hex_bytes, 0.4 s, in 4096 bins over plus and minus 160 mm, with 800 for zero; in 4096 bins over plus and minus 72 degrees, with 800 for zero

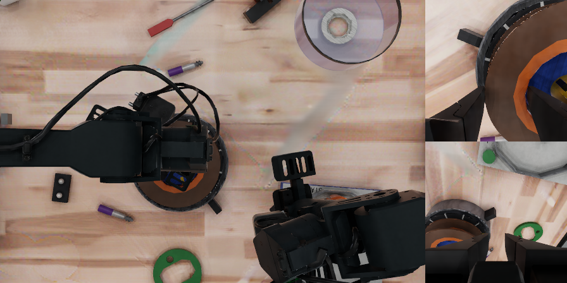R 99 676 -110, -32 94 -9, 16 -4 -99, 16. L -106 759 -11, 1 100 0, 88 0 -48, 35. Camera 856, 0 100 0, 100 0 0

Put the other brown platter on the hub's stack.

800800800800800800CFD7FE801836800800800FFF
